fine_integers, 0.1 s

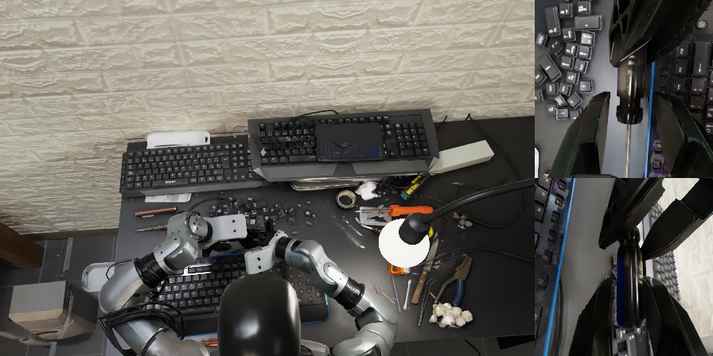R 298 59 94, 41 82 -40, 65 5 76, 18. L 293 94 96, 18 -39 -90, -98 -9 -16, 31. Camera -49 -10 1014, 48 1 -88, -2 -100 -2
29818,5903,9394,-12944,-22185,-16742,1796,29310,9443,9572,21232,-19944,6105,3125

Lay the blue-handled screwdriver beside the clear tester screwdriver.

29819,5899,9392,-12967,-22173,-16761,0,29491,9459,9771,21251,-19999,6299,3052
